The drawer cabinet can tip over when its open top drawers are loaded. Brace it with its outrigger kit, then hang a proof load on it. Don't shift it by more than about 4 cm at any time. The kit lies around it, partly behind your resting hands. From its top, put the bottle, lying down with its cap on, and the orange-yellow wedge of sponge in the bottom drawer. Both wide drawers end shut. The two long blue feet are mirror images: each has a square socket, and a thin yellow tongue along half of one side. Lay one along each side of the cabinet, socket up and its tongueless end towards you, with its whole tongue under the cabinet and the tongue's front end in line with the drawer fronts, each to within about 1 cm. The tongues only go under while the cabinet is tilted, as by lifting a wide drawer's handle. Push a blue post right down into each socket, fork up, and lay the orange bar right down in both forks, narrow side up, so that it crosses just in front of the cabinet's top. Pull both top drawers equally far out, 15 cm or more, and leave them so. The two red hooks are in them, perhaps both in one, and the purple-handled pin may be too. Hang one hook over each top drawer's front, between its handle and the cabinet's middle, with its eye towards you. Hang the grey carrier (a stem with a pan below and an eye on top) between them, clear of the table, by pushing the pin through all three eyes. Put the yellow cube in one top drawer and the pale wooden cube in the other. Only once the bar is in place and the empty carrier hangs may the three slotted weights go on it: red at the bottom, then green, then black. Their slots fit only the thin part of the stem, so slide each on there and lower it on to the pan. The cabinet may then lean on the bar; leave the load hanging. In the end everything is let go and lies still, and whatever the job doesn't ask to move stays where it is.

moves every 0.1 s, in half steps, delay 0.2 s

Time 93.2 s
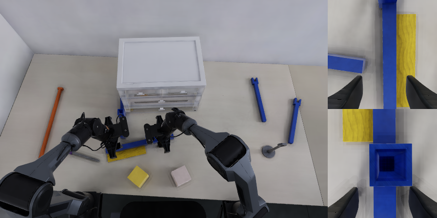C566 R493734317469595492477500597055 L455714310523597507520502402047

R496500498498498502460
R498500498498498502479
R498498498498498502479
R498498498500500502479
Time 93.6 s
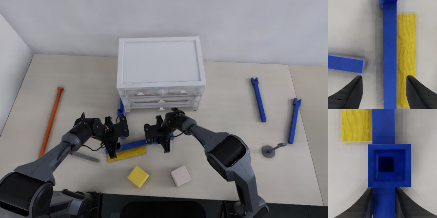C566 R493734317469595492476500597022 L455714310523597507520502402047

R496498498
R498498498
R498500498
hold
R500474498
R504450498
R534450498498504502490
R560452500500506502490
R576460505500510504490
R587470507500514504490
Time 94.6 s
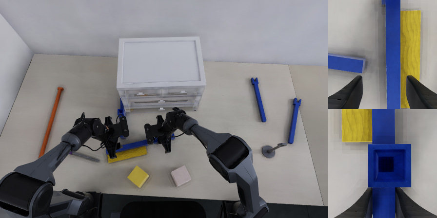C566 R496730317469595492477501597022 L455714310523597507520502402047

R587474507502518504490
R585474507502520506490
R555476509504516506490
R555474509504520508490
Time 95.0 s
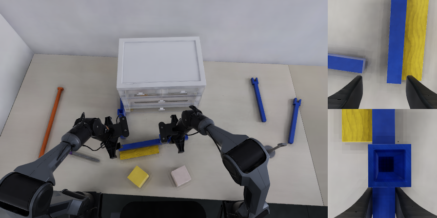C566 R512728316471595493485503599022 L455714310523597507520502402047

R563474508504526506490
R572474506504532506490
R578474505504538506490
R580472503504544506490
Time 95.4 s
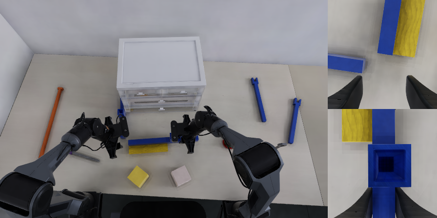C566 R523727316470595497497503600022 L455714310523597507520502402047

R558476504504534506490
R556476503504538506490 L519500511504496494500
R562476498504542506490 L536500524507492490500
R566474494502546506490 L559500541511484481500
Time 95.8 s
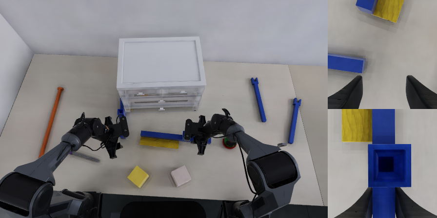C566 R534725315469595503514501599022 L455714310523597507520502402047

R564476492504546504490 L577500551515480477500
R550478495504540504490 L575498553515480477500
R550478491504538504490 L576496555515476477500
R551478489504538504490 L578496557515474477500
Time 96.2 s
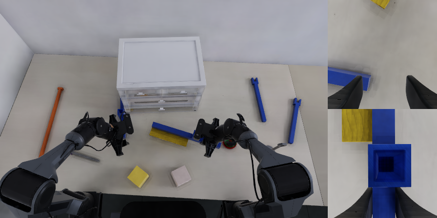C566 R545723313471595510536501593022 L464714315531594514526506404047

R549478489504536504490 L574498556515474477500
R555480483504538502490 L574498558515468477500
R563478476504542502490 L576498561515464477500
R553480481504534502490 L561498550513470481500
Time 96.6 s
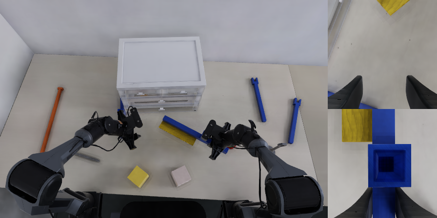C566 R553721309472595515553502585022 L475713323539589525539509408047

R557480476506536500490 L555502553513464481500
R562480470506540500490 L555504555513460481500
R549484477504532500490 L541504544509466487500
R551484477504536500490 L543502543509464485500
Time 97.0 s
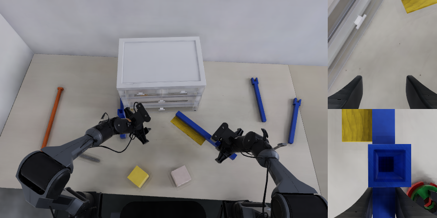C566 R562719304476595521569501572022 L484714330542583538554511417047

R554480473504540502490 L547502545511460483500
R558478472504548502490 L557502549515458479500
R555478477502548502490 L561498546517454475500
R538480502502550502490 L557496543518454471500
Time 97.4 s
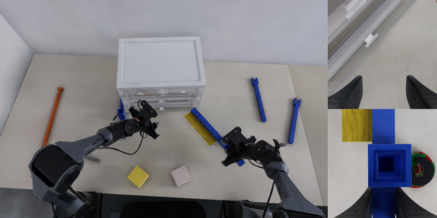C566 R570717300482595527583500556022 L491715336540577550569510429047

R525480522502550502490 L552496537518454471500
R505482554504546500490 L540500530517456475500
R491480583508542500490 L530500524517458479500
R487484585510534499490 L517502519513464485500
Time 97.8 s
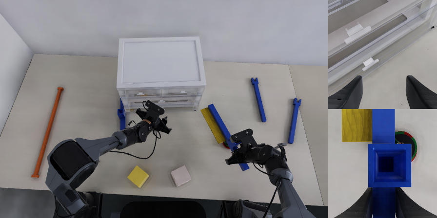C566 R575715299488595528595502532022 L500715341537567564585504447047

R481490587510528499490 L507504516513464487500
R475496590508524500490 L503504510513466489500
R470498596508522500490 L500506508513464491500
R479494575510516499490 L498504506510474493500
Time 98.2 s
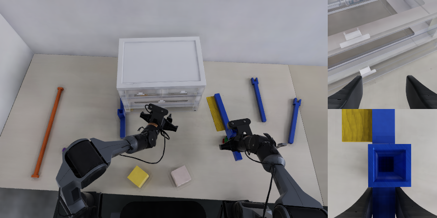C566 R571716311494596529599501517022 L502716343528561574593502463047

R478498573510512499490 L494504502510474495500
R473506578510508499490 L490506499510472495500
R467512590510510499490 L490508495512468497500
R474504572512508501490 L490506497510474497500
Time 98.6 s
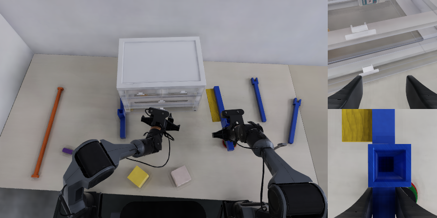C566 R567718321497596529600500509022 L502718343520557580597501475047

R476510570512504501490 L488504497510478499500
R474516568510502501490 L488504497510482499500
R474520570510502501490 L488504495508482500500
R476512564510502501490 L490502495508484500500
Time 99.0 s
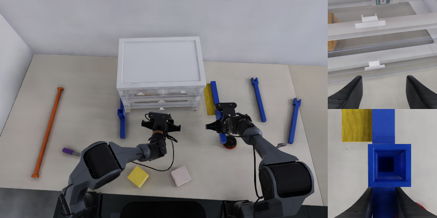C566 R563723330498596529600500505022 L500719342510554584599502487047

R481510551510500501490 L494500496506486500500
R487508543510500501490 L496500498506490500500
R490508537510498501490 L496500500506492500500
R492504533510498501490 L496500500504494500500
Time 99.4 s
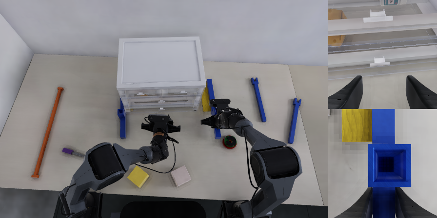C566 R560729336499596529600500504022 L499720341506552585600502492047

R492500533510498501490 L496498500504494500500
R492496531510500501490 L498498498504494500500
R494496526510500501490 L498498498504494500500
R495500522510500499490 L496500498506494500500
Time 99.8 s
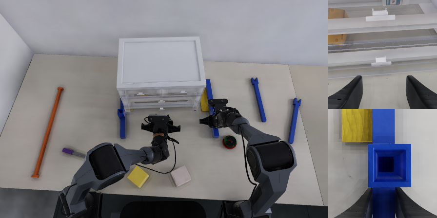C566 R559732338499596529600500505022 L499720341505552585600502493047

R497500518508498500490 L496500498506494502500
R497496514508498500490 L496500498504494500500
R499494512506498502490 L498500498504496500500
R499492510
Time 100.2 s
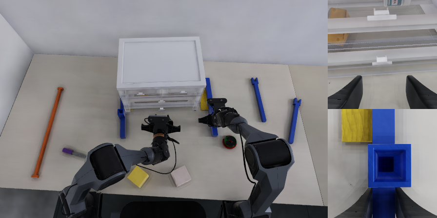C566 R559733340499595531600500504022 L499720341504551586600502495047

R498492508
R498492508
R498492508
R498492508
